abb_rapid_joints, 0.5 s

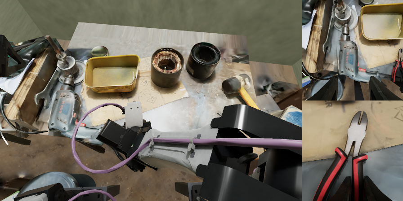R joints 63 106 44 -5 31 49, 236 38 15, 61 5 -79, 13 -99 3, 15. L joints 12 74 89 -78 6 11, 274 270 315, 47 -1 -88, -1 -100 0, 35. Camera 61 2 573, 43 -4 -90, -4 -100 2
T_ROB_R: MoveAbsJ [62.7,106.4,44.3,-5.3,31.2,48.6], vmax, fine, tool0;
T_ROB_R: g_MoveTo 14.8;
T_ROB_L: MoveAbsJ [12.0,73.6,89.5,-78.3,5.9,11.1], vmax, fine, tool0;
T_ROB_L: g_MoveTo 34.9;

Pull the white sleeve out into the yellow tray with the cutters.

T_ROB_R: MoveAbsJ [60.4,91.3,49.7,-24.1,30.3,46.6], vmax, fine, tool0;
T_ROB_R: g_MoveTo 0.0;
T_ROB_L: MoveAbsJ [7.8,71.6,81.6,-75.5,15.2,3.8], vmax, fine, tool0;
T_ROB_L: g_MoveTo 34.4;
